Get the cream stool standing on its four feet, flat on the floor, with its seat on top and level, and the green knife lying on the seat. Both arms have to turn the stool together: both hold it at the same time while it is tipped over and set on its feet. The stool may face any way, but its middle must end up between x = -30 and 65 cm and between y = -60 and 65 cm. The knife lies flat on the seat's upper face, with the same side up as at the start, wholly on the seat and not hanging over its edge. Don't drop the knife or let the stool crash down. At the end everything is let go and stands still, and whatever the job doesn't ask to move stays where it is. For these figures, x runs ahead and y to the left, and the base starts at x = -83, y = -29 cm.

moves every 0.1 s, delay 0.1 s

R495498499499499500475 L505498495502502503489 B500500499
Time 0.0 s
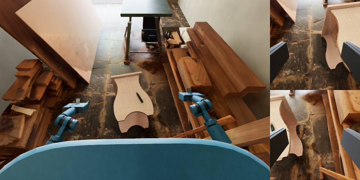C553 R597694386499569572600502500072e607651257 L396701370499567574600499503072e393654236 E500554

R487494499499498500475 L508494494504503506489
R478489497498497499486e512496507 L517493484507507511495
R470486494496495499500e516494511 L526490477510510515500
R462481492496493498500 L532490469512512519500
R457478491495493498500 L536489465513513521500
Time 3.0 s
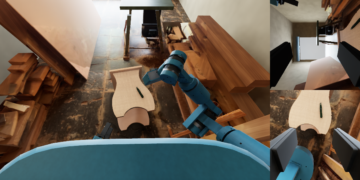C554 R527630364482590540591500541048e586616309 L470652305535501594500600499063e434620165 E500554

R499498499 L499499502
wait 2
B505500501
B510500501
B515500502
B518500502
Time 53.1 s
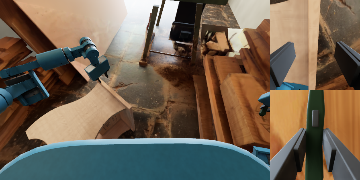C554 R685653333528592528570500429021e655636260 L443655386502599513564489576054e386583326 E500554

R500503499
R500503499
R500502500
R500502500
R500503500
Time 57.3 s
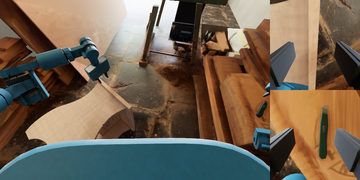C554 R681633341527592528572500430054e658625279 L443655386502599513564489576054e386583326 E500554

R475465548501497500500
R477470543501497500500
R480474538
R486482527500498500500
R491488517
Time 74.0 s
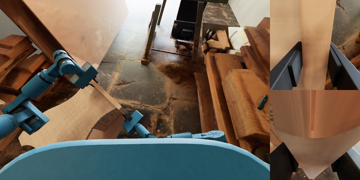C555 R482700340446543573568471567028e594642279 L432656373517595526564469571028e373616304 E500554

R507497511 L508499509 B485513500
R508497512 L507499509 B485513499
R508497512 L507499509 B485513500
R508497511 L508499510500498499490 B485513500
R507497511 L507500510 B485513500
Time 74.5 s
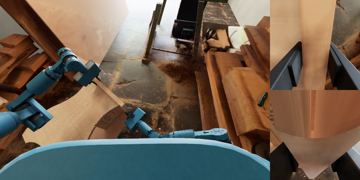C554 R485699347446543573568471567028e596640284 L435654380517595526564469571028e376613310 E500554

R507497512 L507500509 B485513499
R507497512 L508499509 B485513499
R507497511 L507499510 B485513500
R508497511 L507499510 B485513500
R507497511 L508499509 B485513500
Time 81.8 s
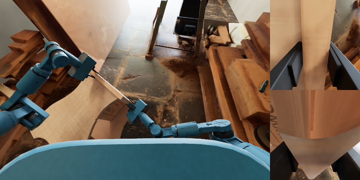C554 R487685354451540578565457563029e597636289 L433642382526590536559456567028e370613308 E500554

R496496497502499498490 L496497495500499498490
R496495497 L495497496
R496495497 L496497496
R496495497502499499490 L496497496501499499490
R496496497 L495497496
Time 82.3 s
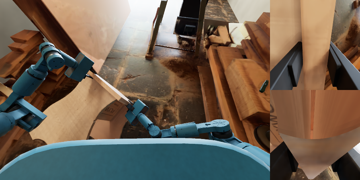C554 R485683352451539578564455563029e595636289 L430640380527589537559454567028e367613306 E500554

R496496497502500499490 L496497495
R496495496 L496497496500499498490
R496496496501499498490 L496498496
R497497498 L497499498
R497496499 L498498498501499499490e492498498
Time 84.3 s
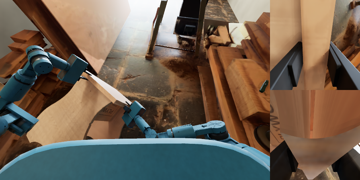C554 R480679348452538579562451561029e591636288 L425638374529587539558451566028e359614301 E500554

R499497499 L499499499500499499490
R498497500 L499499499
R499498500 L499499498
Le494497499
Le495497499
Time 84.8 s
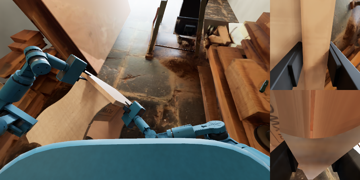C554 R480679347452538579562451561029e591636288 L424637374530587540557451565028e358614301 E500554

hold
hold
hold
L500499501
hold
R499499500
hold
R500500500
L500499500
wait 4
R503500504 L503499505 B495504501
R506500508 L506499509 B491506501
R507500510 L507499510 B487509501
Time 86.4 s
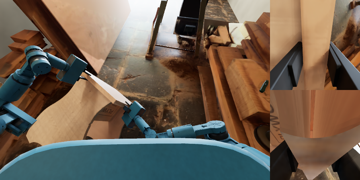C554 R480679348452538579562451561029e591636288 L425637374529587539558451566028e358613301 E500554

R507499510 L507499510 B485511501
R508499511 L507499510 B484512501
R508500511 L507499510 B484512500
R507500510 L507499511 B484512500
R507499510 L507499510 B484512500
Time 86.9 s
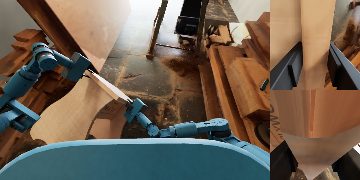C554 R486678355451538578561451562029e597634294 L430637381529587539557451566028e364611306 E500554

R508499510 L507499510 B484512500
R508499511 L507499510 B484512500
R507500511 L507499510 B484512500
R507500510 L507498510 B484511500
R508499510 L506499510 B484511500
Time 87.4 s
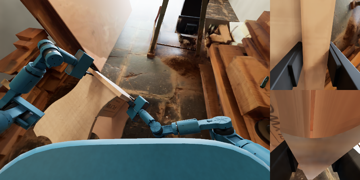C554 R492680359451538579561451562029e603634294 L436638385529587540557451566028e371611307 E500554

R508499510 L507499510 B484512500
R507500510 L507499510 B484512500
R508500511 L507499511 B484512500
R508499510 L507499510 B484512500
R508499510 L507499510 B484512501
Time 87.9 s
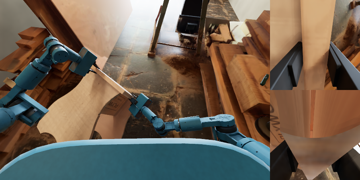C553 R492677367451538579561451562029e602629299 L436635393529587539557451566028e372606313 E500554

R507500511 L507499510 B484512501
R507500511 L507498510 B484512500
R508499510 L507499510 B484512500
R508499510 L507499510 B484512500
R508500510 L507499510 B484512500
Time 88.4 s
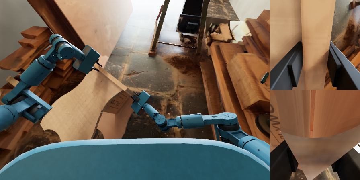C555 R494678367451538579561451562029e603629296 L438637393529587540557451566028e374605311 E500554

R508500510 L507499510 B484512501
R508499511 L506499510 B484512501
R507499511 L507499510 B484512500
R507500510 L507499511 B484511500
R508500510 L507499510 B484511500
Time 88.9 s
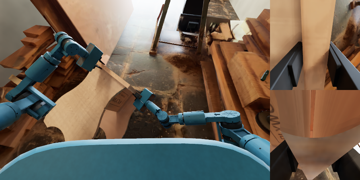C554 R497677377452538579562451561029e605626302 L442636403529587539557451566028e378602320 E500554

R508499510 L507499510 B485512501
R508499511 L507499510 B484512501
R507500510 L507499509 B484512500
R508499510 L507498510 B484512500
R508499510 L507498510 B484512500
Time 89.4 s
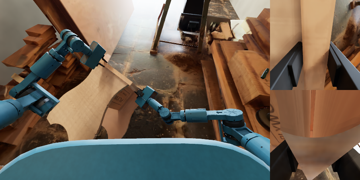C554 R501676379451538579561451562029e607623301 L445634405529587540557451566028e383597318 E500554

R508500511 L507499510 B484512500
R508499511 L507499510 B484512501
R508499510 L507499510 B484512501
R507500510 L507499510 B484512501
R508500511 L507498510 B484512500
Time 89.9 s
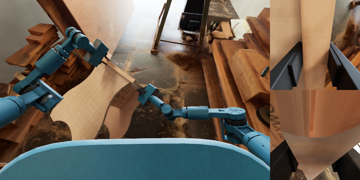C554 R500677386450538578560451563029e606623305 L444635412529587540556451567028e385595322 E500554

R508499511 L508499510 B484512500
R505499507 L505499506 B488509501
R502500502 L501498501 B492506500
B496504500
hold
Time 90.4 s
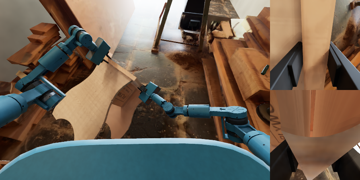C554 R510677384451537579561450562029e614623299 L454636410529587540557451566028e395594319 E500554

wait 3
R500499500
R499499499 L500499500500500499490
R499499499500500499490 L499499499
R499499499 L499499499
R498498498 L499498498501499499490
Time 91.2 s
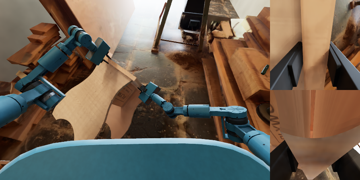C554 R510677384451538579561450562029e614622299 L454636410529587540557450566028e394594319 E500554

R498498498 L498498497
R497498498501500499490 L497498497
R497497497 L497498497
R496497496501499499490 L497498497500499498490
R496497496502499498490 L496497496
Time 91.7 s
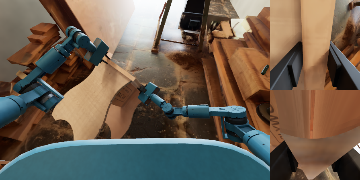C554 R509676383452538579561450561029e613622300 L453635408530586541556449565028e392596318 E500554

R496497496 L495497496501499499490
R495497496 L495497496
R496496496 L495497495501499498490
R496496495501500498490 L495497495
R495497495 L495498495
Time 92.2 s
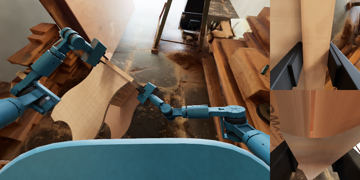C554 R507674381452537580560448560029e613622300 L450634405531585543556447564028e388599316 E500554

R494497496502500499490 L495497495500499498490
R495496496 L495497495
R495497495501499498490 L495498495
R496497495 L495497495501499499490
R495496496 L494497495
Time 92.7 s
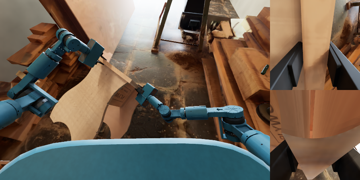C554 R505672378453536580560446559029e611623300 L447632403532584544555446564028e384601314 E500554

R495497496501500499490 L495498495501499498490
R495497495 L495498495
R495496495501499499490 L495498494
R495497495502499498490 L495498495500499498490
R495497495 L495497495
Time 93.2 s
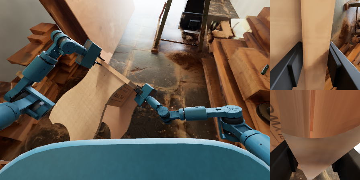C554 R503671376453536581559444559029e609623300 L445631400534583545554444563028e380603312 E500554

R495497496 L495497495501499499490
R495497495 L495498495
R495497495501500498490 L495498495
R495497495 L495498495500500498490
R494497495 L494498495
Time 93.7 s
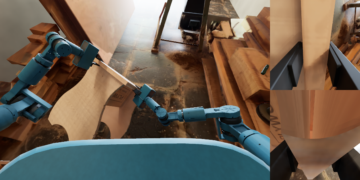C554 R501669374454535582558443558029e608623300 L442630397534582546553442562028e377605310 E500554

R495497495502499498490 L494498495501499498490
R495497495 L495497495
R495497495 L495498494
R495497495 L495498494
R495497495501500498490 L494498495501499498490
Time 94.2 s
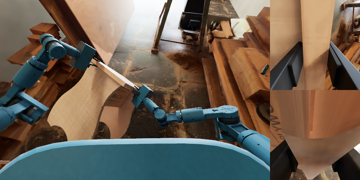C554 R498668372454535582557441557029e606623300 L439629394536580547552440561028e373607307 E500554

R495497495 L494498495
R494497495502499499490 L494499495
R495497495 L495498495
R495498495501500498490 L495498495501499498490
R495498495 L494498495
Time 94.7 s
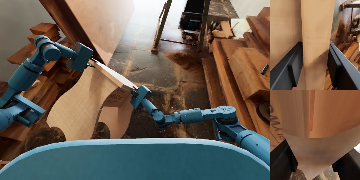C554 R496666369455534583556439556030e604623300 L436628391538579549551439560028e369608304 E500554

R495498495 L495499494
R495498495501499498490 L495499495
R494497495 L494499495500499498490
R494497495502499499490 L494498495
R495498494 L495499494501499499490
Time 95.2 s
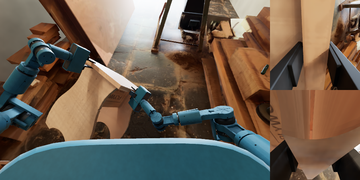C554 R494664367456533583555437555030e601624300 L433627388539577550550437559028e366610301 E500554

R495498494501500498490 L495498495
R495498495 L495499495
R494498495 L494499495500499498490
R494498494501499498490 L494499494
R495498494 L494499494500499498490
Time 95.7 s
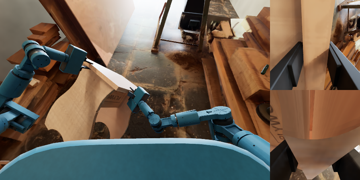C554 R492663365456533584555436554030e599624300 L431626386540576551549435558028e363611299 E500554

R495498495501499499490 L495499495
R495498495502500499490 L494499495501499499490
R495498495 L494499495
R494498494501499499490 L495499495
R497500496 L497500497
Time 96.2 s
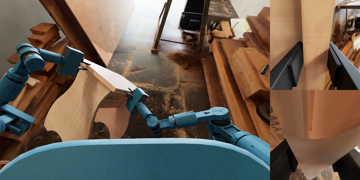C554 R489662363457532584554434552030e596625299 L428625383541575553548434557028e359613295 E500554

R497500497 L497499497500499498490e492499495
R496499496500500499490 L496499496e491499494
R496499496 L495500497
R497499496501500499490 L497500497
R497499497 L497500497500499499490
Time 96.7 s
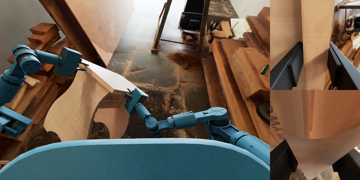C554 R488661361457531585553433552030e595625299 L426625381541574553548433556028e356613293 E500554

R496499497 L497500497
R497499497500499498490 L497500498
R498500497 L498499498500499498490
R498500498 L498499498
R498500498 L498500498
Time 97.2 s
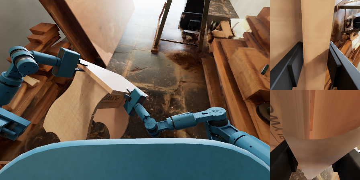C554 R486660360457532585552432552030e594625299 L425624379542573554547432556028e355613292 E500554

R498500497 L498500499
R498500498501500499490 L498500499
R498500498 L498500498
R498500498
R498500498
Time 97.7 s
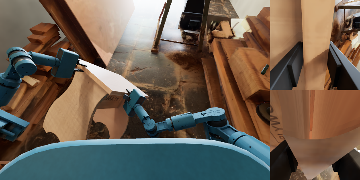C554 R486660359457531585552432551030e593625298 L424624378542573554547431556028e354614290 E500554

R498500498 L498500499
R498500498 L498500498500499499490e493498496
R498500498 L498500498e493498496
R499500498 L498500499
R499500498501499499490 L499500499
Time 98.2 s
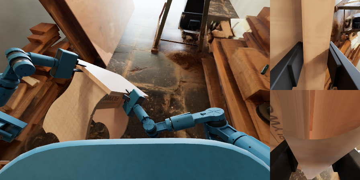C554 R485660359457531585552432551030e592625298 L423624378542572554547431555028e352613290 E500554

R498500498 L498500498
R499500498
hold
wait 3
R503501503 L504500503 B496504501
R507501506 L508500506 B492508501
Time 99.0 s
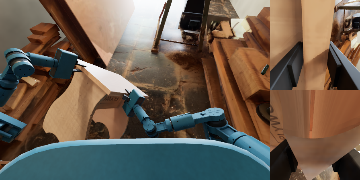C554 R485660358457531585551431551030e592625298 L423624377543572554547431555028e351613289 E500554

R509500507 L509500507 B489512501
R509500507 L508500508 B487514501
R509500507 L508500507 B487515501
R509500507 L509500507 B487515500
R508500507 L509500507 B487515500
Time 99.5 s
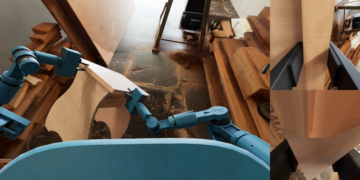C554 R487661365457531585551431551030e595625303 L426625385543572554547431555028e354614297 E500554

R508500508 L509499507 B487515500
R509500508 L509499507 B487515500
R509500507 L509500508 B487515500
R509500507 L509500508 B487515500
R509500507 L509499507 B487516500
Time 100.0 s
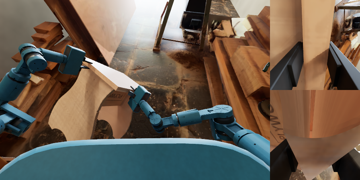C554 R491661370457531585551431551030e598624305 L429625389542573554547431555028e357613300 E500554

R509500508 L509500507 B487516501
R509500508 L509500507 B487516500
R509500507 L509499507 B487515500
R509500507 L509500507 B487515500
R509500508 L509500507 B487515500
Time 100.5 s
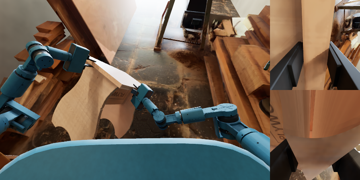C554 R493660374457531585552431551030e600622305 L432624393543572554547431555028e359611304 E500554

R509500508 L509500508 B487515500
R509500507 L509499508 B487515500
R508500507 L509499507 B487515500
R509500508 L509500507 B487516500
R509500508 L508500507 B487516500
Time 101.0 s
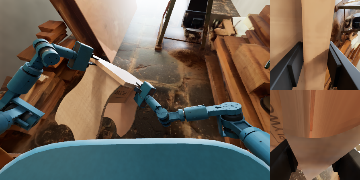C554 R501662377457531585551431552030e607622306 L439626396542573554547431556028e367612306 E500554

R509500507 L509499507 B487516500
R508500507 L509500507 B487515500
R509500508 L509500507 B487515501
R509500507 L509500508 B487515500
R509500507 L509500508 B487515500
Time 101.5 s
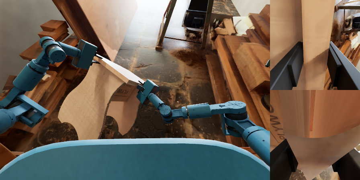C554 R504660379458531585552431551030e609618303 L442624399543572554547431555028e369609309 E500554

R509500508 L509499507 B487516501
R509500508 L508499507 B487516501
R509500507 L509500507 B487516500
R509500508 L509500507 B487516500
R509500508 L509500507 B487515500
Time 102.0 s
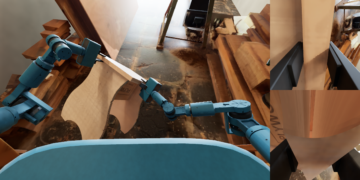C553 R513660387457531585552431551030e617617309 L451624406543572554547431555028e378607314 E500554

R509500507 L509500508 B487515500
R509500507 L509500507 B487515501
R508500507 L509499507 B487515501
R509500508 L509499507 B487516500
R509500508 L509500507 B487516500
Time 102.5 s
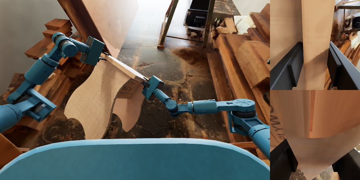C553 R511652392456531584551431552030e615608312 L449616411542572555546431556028e377598316 E500554

R509500507 L509500507 B487516500
R509500507 L508500507 B487516500
R509501508 L509500507 B487515501
R509500508 L509500507 B487515500
R509500507 L509499507 B487515500
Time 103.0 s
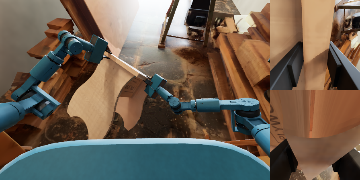C555 R518661391455531584550431552030e622614308 L456625409541572555545431556028e386604312 E500554

R509500507 L509499508 B487516501
R509500508 L508500507 B487516501
R509501508 L509501507500499499490 B487516500
R508500507 L509500507 B487515500
R509500507 L509500507 B487515501
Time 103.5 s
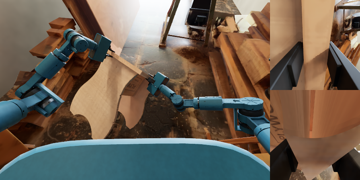C554 R524662399457531585552431551030e624614310 L462626418543572555546431555028e390602321 E500554

R509501507 L509500507 B487515500
R509501507 L509500507 B487515500
R509500507 L508500507 B486516501
R509500508 L508500507 B486516501
R508500508 L509500508 B487516500
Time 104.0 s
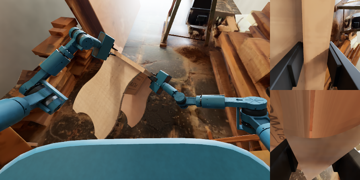C554 R530661403456531585551431551030e629612310 L469625422542572555546430555028e397599322 E500554

R509500507 L509499507 B487516500
R509500507 L509499507 B487515500
R509501507 L509500507 B487515500
R505501504 L505500504 B490511500
B493508501
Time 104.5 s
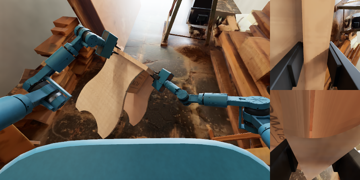C554 R531660406457531585552431551030e627611308 L469625424542572555546430555028e399595323 E500554

B496505501
hold
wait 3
R499501499 L500500499
R499501498 L499500499
R499500498500499499490 L498500498
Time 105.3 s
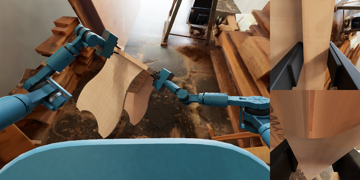C553 R536658408458530585552431550030e631608309 L474622427543572555546430555028e402593326 E500554

R498500498 L498499497
R497500497e499509493 L497500497501500499490
R497500496501500499490e499511492 L497500497
R496500495 L495500496
R496499495501499499490 L495499495
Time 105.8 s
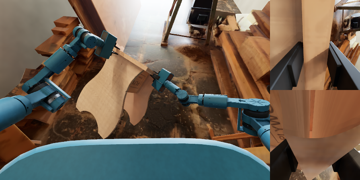C553 R535657407458530585551430550030e631610307 L473622426544571555546430554028e401594325 E500554

R495499494 L495500494501499499490
R495499494501500498490 L494500494
R495499494e497507496 L494501493500500498490
R494498494e497509494 L494499494
R494499494501499498490 L493500494501500499490
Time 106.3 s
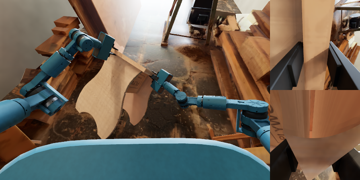C553 R533656404458530586550429549030e630612307 L470621423545569556545428553028e396598323 E500554

R494499494 L494499494
R494499494501500499490 L493500493501499499490
R495499494502500498490 L494500494
R494499494 L494501494500500498490
R494499494 L494499494
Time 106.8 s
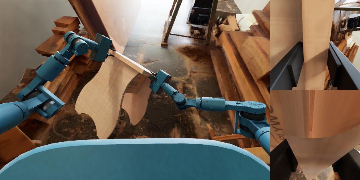C553 R530655401459528586549427547030e628613306 L467621419546568558544426552028e392602321 E500554

R494498494 L493499494501499499490
R494499494501500498490 L494500494
R494499494e496507495 L494500493500500498490
R494499494501499498490e498508495 L494500493
R494499493 L493500494501499499490
